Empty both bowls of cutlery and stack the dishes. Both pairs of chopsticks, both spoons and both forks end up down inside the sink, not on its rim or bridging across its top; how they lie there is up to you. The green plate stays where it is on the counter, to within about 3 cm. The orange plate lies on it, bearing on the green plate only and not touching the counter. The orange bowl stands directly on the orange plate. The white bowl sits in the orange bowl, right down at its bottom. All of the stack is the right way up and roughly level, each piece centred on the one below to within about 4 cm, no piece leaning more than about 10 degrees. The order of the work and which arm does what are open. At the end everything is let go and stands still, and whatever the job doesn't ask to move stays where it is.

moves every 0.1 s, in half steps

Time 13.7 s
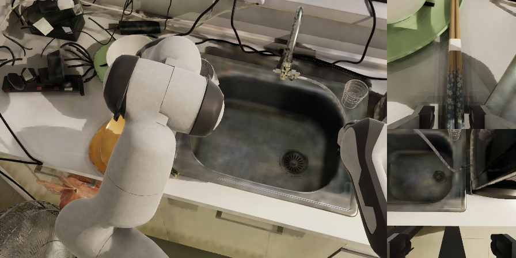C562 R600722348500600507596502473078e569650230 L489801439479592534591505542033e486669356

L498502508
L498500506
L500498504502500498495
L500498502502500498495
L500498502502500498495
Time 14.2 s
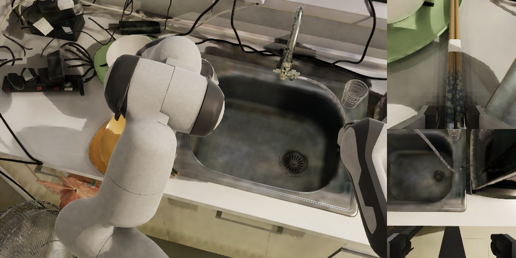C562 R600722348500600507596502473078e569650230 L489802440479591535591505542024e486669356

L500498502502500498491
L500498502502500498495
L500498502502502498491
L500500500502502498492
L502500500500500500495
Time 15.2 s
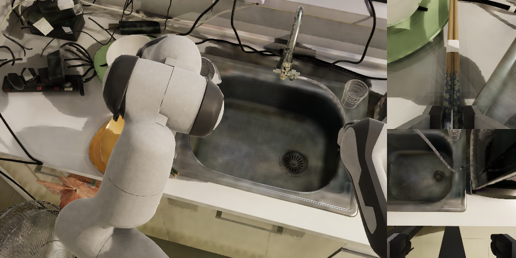C562 R600722348500600507596502473078e569650230 L493798440482591537591501541017e486667354

L547392443494500494500
L542388435492500494500
L522416441492500496500
L505444450492500498500
L494472458492498498500
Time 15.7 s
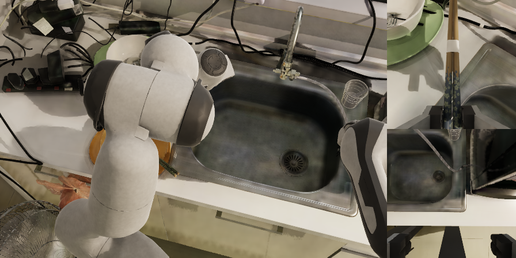C562 R600722348500600507596502473078e569650230 L501784436485591538592499540017e481658345

L490488467492498500500
L492494470492500500500
L494492474492500500500
L494490474492500500500
L495490476492500500500
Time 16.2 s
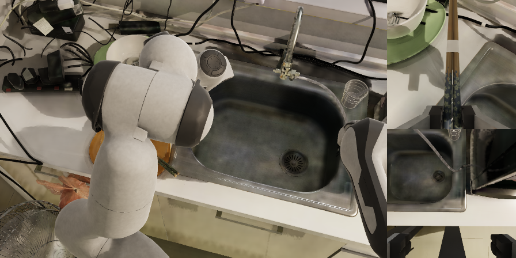C562 R600722348500600507596502473078e569650230 L500784435485592537592499540017e480657345

L495490476492500500500
L495490476492498500500
L497490476494498498500
L497490476494500498500
L497490476494500498500
L497490476494500498500
L497490476494500498500
L519492457492498498500
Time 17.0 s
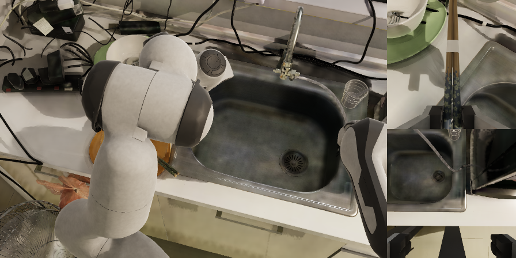C562 R600722348500600507596502473078e569650230 L500784435485592536591499541017e481657344

L542494439492498498500
L562494426492498498500
L554492437494498500500
L558494436494496500500
L558496436494494498500
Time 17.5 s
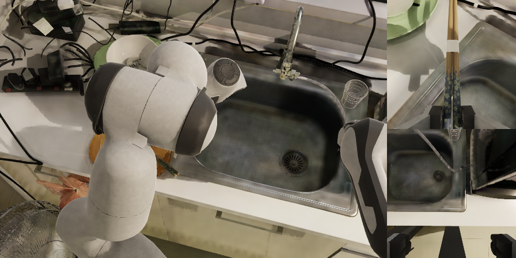C562 R600722348500600507596502473078e569650230 L510785425486593533592500540017e482655341

L564498432494494498500
L549496443496494498500
L553500443496494500500
L555504441496494500500
L564508436494494500500
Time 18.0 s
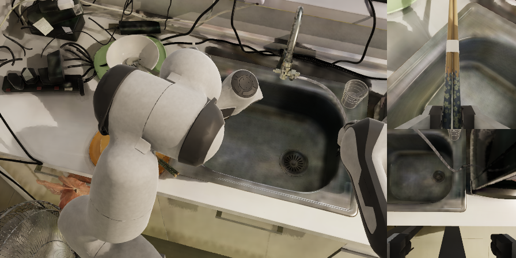C562 R600722348500600507596502473078e569650230 L521787415487594530591499541017e486655338

L551506447496494500500
L553516451494494500500
L555528453494494498500
L561540452494494498500
L550540463496494500500
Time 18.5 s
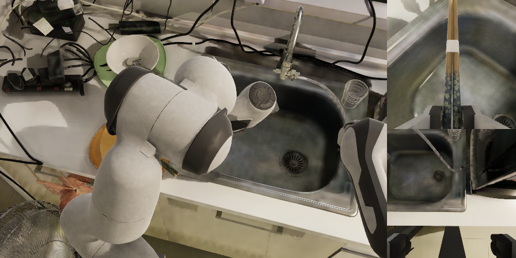C562 R600722348500600507596502473078e569650230 L532790405488595527591499542017e490656336

L550556471496494500500
L555568481496494500500
L563580486496494498500
L558570495496494498500
L558578499496496498500
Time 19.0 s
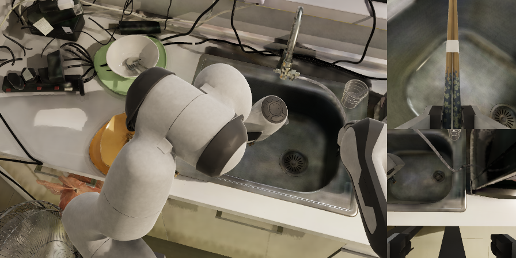C562 R600722348500600507596502473078e569650230 L540800399488596524590501543017e497661339

L556584503
L560594504498496496500
L550580505
L551586507
L551590509
